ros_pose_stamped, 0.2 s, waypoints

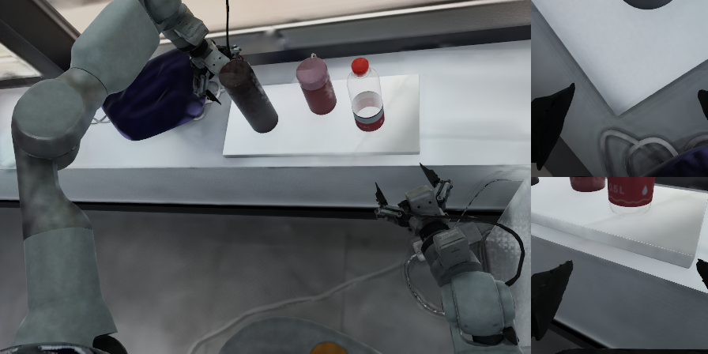R 515 -15 433, 69 66 -31, 69 -72 0, 92. L 601 423 451, -4 -20 -98, -95 32 -3, 92. Camera 205 -144 1260, 23 42 -88, 41 -86 -31
right_pose: {position: {x: 0.5154, y: -0.0154, z: 0.4328}, orientation: {x: -0.752, y: -0.300, z: -0.545, w: 0.219}}
right_gripper: {position: 0.0922}
left_pose: {position: {x: 0.6014, y: 0.4232, z: 0.4507}, orientation: {x: 0.578, y: -0.809, z: 0.072, w: 0.075}}
left_gripper: {position: 0.0922}

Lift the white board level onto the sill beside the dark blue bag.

right_pose: {position: {x: 0.5087, y: -0.0150, z: 0.4344}, orientation: {x: -0.753, y: -0.297, z: -0.546, w: 0.217}}
left_pose: {position: {x: 0.6003, y: 0.4292, z: 0.4544}, orientation: {x: 0.582, y: -0.807, z: 0.067, w: 0.073}}
